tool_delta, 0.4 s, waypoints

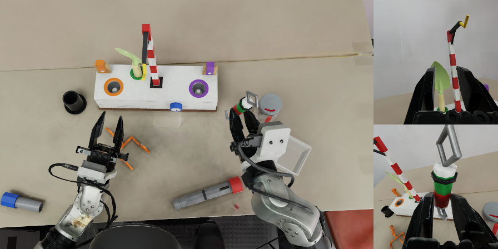R 100 679 229, -24 18 95, 93 32 18, 21. L -145 702 225, 27 -48 84, 96 11 -25, 28. Camera 924, 0 96 29, 100 0 0

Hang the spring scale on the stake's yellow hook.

R500435507544477486479 L500500500500500500501
